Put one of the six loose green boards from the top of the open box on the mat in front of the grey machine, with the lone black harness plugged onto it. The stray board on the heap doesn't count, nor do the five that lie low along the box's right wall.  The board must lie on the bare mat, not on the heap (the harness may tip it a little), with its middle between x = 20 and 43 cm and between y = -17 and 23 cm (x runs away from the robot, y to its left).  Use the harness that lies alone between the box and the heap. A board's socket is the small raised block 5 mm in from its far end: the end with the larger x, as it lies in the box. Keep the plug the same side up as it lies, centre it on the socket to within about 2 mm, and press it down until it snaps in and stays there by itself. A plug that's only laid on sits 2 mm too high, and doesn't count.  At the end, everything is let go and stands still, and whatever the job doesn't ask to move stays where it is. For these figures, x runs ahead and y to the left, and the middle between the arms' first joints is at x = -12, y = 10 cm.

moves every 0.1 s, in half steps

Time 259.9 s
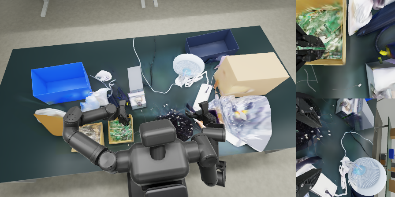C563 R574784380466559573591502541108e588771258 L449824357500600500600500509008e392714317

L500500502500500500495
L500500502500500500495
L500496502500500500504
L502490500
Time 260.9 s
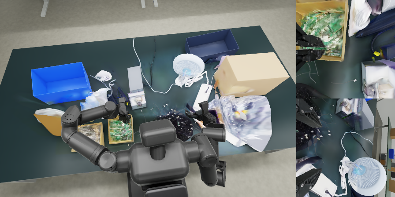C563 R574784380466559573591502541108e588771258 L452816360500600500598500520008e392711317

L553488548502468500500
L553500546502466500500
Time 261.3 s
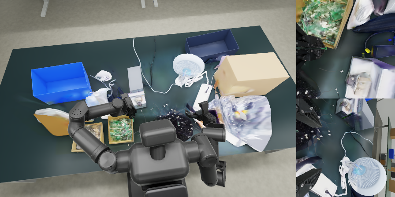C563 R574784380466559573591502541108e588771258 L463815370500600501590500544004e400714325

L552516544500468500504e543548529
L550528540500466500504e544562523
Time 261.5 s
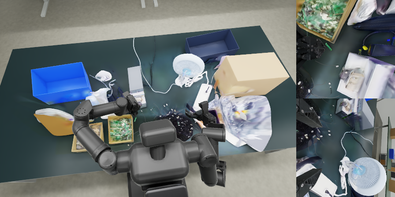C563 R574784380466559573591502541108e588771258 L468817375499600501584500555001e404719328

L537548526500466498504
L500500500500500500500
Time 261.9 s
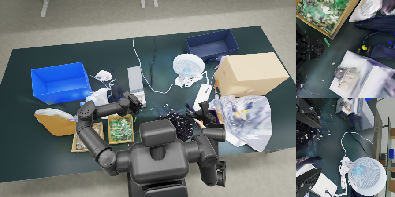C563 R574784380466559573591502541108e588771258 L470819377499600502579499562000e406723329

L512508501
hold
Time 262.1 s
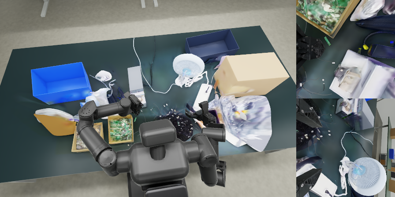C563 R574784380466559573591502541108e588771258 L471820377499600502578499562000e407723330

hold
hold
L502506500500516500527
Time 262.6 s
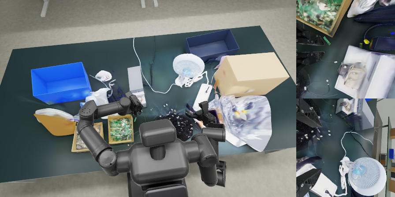C563 R574784380466559573591502541108e588771258 L471821377500600501585499553020e408723330

L498512504500536500508e506508501
L498512504500536500500e508510503
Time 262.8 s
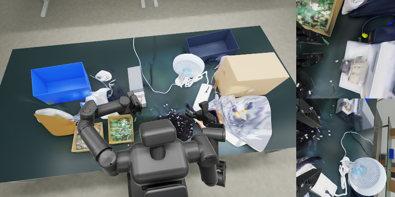C563 R574784380466559573591502541108e588771258 L471823377500600501593499537027e408723331

L500514500498534500500
L500514502500534500500
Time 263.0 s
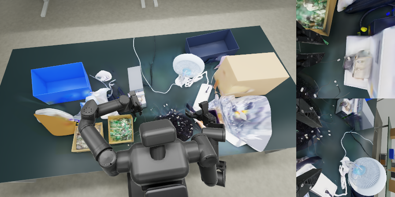C563 R574784380466559573591502541108e588771258 L472824377501600500597499525027e410723332

L498514504502536502500
L496512502500536502500
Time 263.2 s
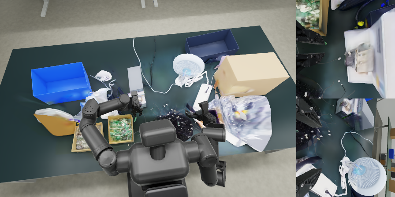C563 R574784380466559573591502541108e588771258 L471826377501600501599499511027e411723333

L500512502500536500500
L496512504500536502500
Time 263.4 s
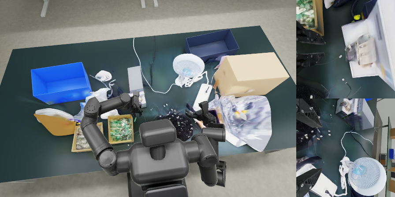C563 R574784380466559573591502541108e588771258 L472826377501600501600499501027e413722334

L496512502500536502500
L498512502500536500500
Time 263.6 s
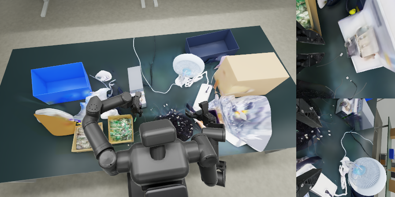C563 R574784380466559573591502541108e588771258 L472828377501600500599499484027e416721336

L496512500500536502500
L496512500500534502500
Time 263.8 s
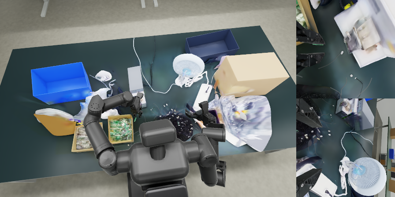C563 R574784380466559573591502541108e588771258 L471829377501600500596499471027e418721337

L496512500500536500500
L494512501500536502500
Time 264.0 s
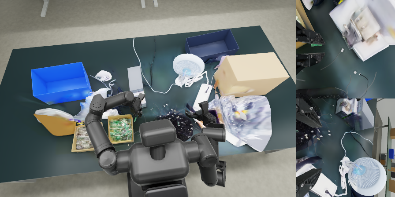C563 R574784380466559573591502541108e588771258 L471831377501600500591499458027e421720339

L494510499500532502500
L498506500500520500500
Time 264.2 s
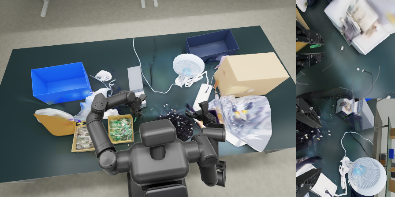C563 R574784380466559573591502541108e588771258 L471832377500600500587500450027e422720339

L496506498500506500500
L496508498
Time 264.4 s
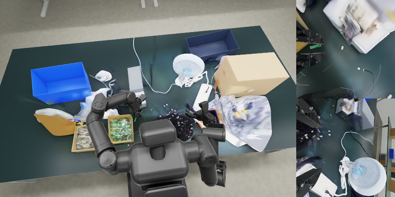C563 R574784380466559573591502541108e588771258 L471832377501600500585500448027e422720339

L494510495
L492512495
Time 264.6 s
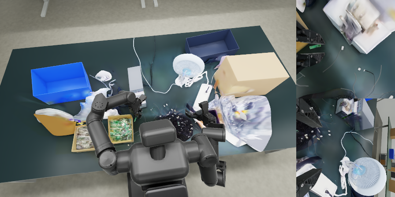C563 R574784380466559573591502541108e588771258 L470833376501600500585500448027e422720339

L494508497
L496504498
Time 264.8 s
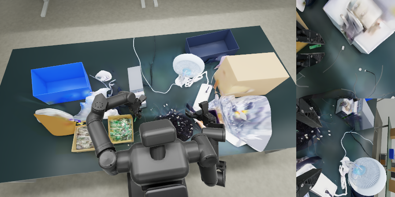C563 R574784380466559573591502541108e588771258 L470834376501600500585499448027e422721339

hold
hold
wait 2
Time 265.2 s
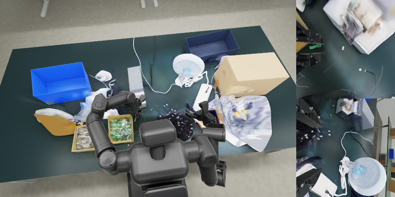C563 R574784380466559573591502541108e588771258 L470834376501600500585500448027e422721339

hold
hold
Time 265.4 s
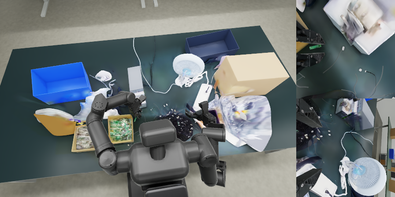C563 R574784380466559573591502541108e588771258 L470834376500600500585500448027e422721339

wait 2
L498502500
L496502498
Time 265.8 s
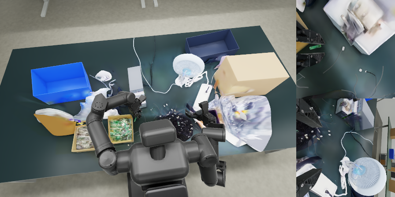C563 R574784380466559573591502541108e588771258 L470834376500600500585500448027e422721339

L494504497
L494506497
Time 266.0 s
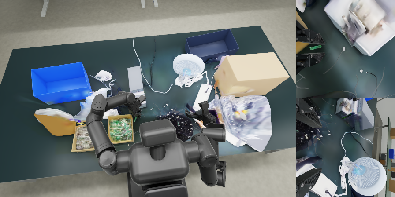C563 R574784380466559573591502541108e588771258 L469834376500600500585500448027e422721339

L496506498
L498506498
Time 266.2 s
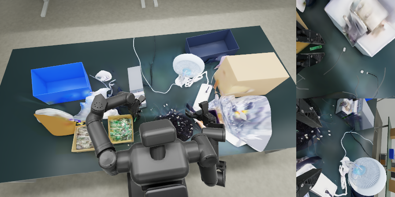C563 R574784380466559573591502541108e588771258 L469835376500600500585500448027e421721339

L500508498
L500508500
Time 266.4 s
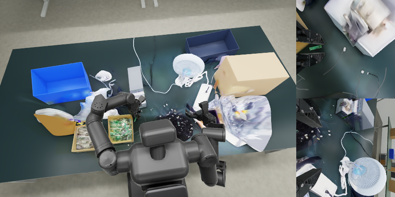C563 R574784380466559573591502541108e588771258 L468836375500600500585500448027e421722339

L500508500
L502506502
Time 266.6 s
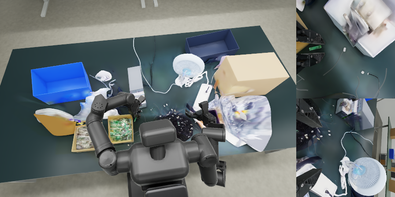C563 R574784380466559573591502541108e588771258 L468836376501600500585499448027e421722339

L500500500
L500500500
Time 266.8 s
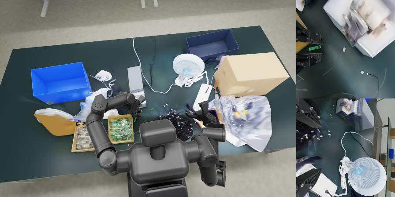C563 R574784380466559573591502541108e588771258 L469836376501600500585499448028e422722339

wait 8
L500500500500500500494
L500498500500500500494
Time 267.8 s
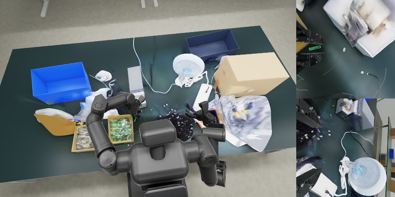C563 R574784380466559573591502541108e588771258 L468836376501600500585500448025e421722339

L500498500500500500488
L500498498500500500488
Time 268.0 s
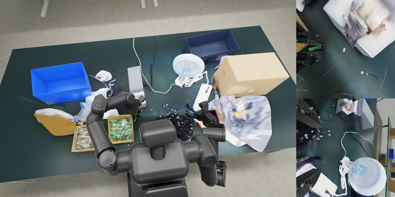C563 R574784380466559573591502541108e588771258 L468836376500600500585500448019e421722339

L500500498500500500489
L500500500500500500491
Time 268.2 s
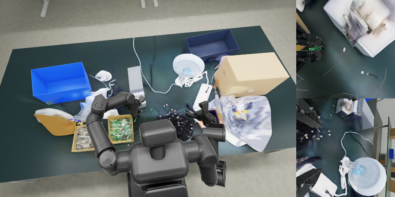C563 R574784380466559573591502541108e588771258 L468836376500600500585500448011e421722339

L500500500500500500493
L500500500500500500494
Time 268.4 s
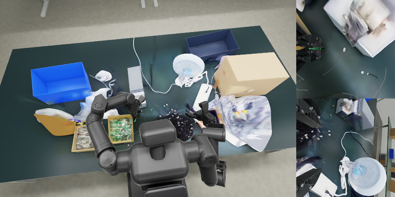C563 R574784380466559573591502541108e588771258 L468836376500600500585500448008e421722339

L500500500500500500495
L500500500500500500495
L502496500500498500495
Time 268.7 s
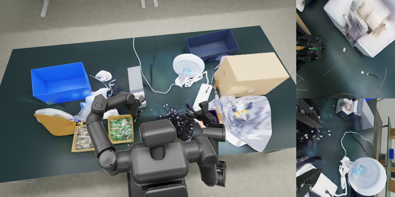C563 R574784380466559573591502541108e588771258 L468836376500600500585500448008e421722339

L502492500500498500504
L502488502500484500500
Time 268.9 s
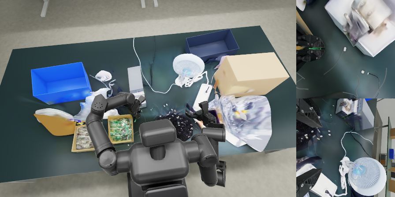C563 R574784380466559573591502541108e588771258 L469836375500600500586500448008e421722339

L501486506500470500500
L501488506500466500500
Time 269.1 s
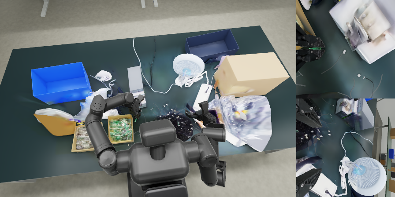C563 R574784380466559573591502541108e588771258 L469834375500600499592500461008e420722338

L504490504500464500500
L508492503502466498500
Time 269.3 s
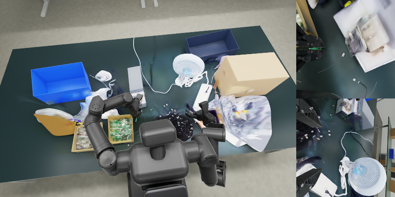C563 R574784380466559573591502541108e588771258 L469833376500600500597500474008e418723337

L510494501502466498500
L512496499500466500500
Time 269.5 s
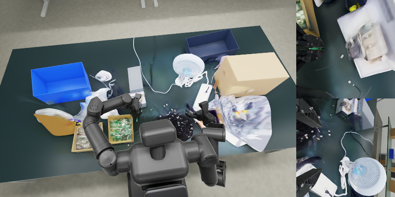C563 R574784380466559573591502541108e588771258 L470833376500600500599500487008e416724335

L514496500500466500500
L514496500500466500500
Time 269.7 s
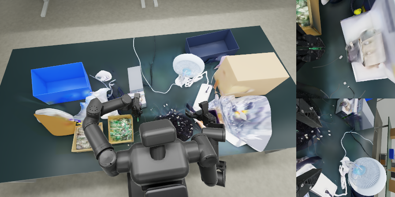C563 R574784380466559573591502541108e588771258 L471832376500600500600500500008e415725334

L512498499500466500500
L512500499500466498500
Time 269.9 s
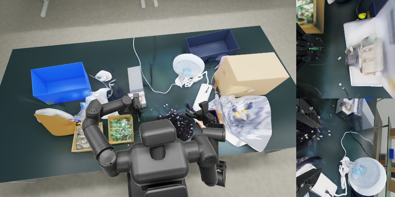C563 R574784380466559573591502541108e588771258 L473832376500600500599500513008e414727333

L512500499500466498500
L512502499500466500500
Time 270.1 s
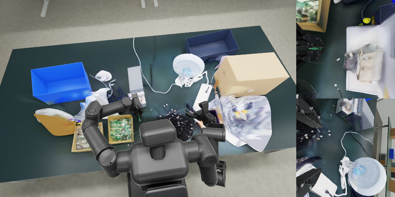C563 R574784380466559573591502541108e588771258 L473833376500600500597500526008e413729332

L514502498500466500500
L510506497500468500500
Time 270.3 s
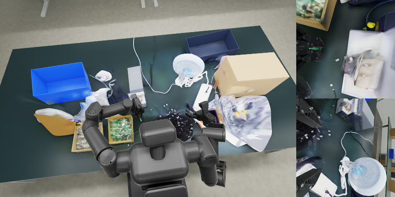C563 R574784380466559573591502541108e588771258 L475833376500600501593500538008e413731331

L506508499498468498500
L504504498498480498500
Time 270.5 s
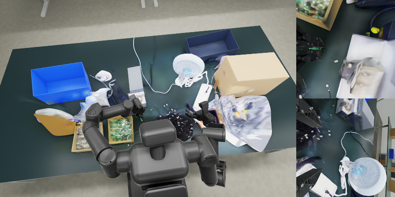C563 R574784380466559573591502541108e588771258 L475834376500600500588500547008e413732330

L500504500500488500500
L502506500500490500500
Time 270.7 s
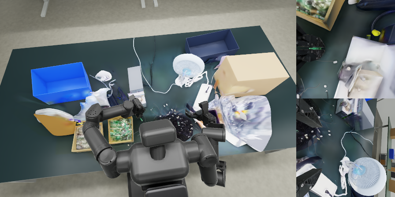C563 R574784380466559573591502541108e588771258 L475835376500600500586500551008e413733330

L502508500500490500500
Le501514494
